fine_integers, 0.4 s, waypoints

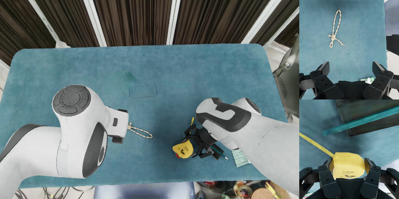R 373 -128 37, -32 49 -81, -85 -52 2, 59. L 392 190 225, 0 1 -100, -99 10 0, 85. Camera 267 44 878, 36 0 -93, 2 -100 0
37330,-12832,3721,-23877,13521,7904,5921,39157,18974,22532,-21024,23263,35,8471

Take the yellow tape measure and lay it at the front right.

38332,-12369,2389,-23649,13603,7775,2575,39157,18974,22532,-21024,23263,35,8454
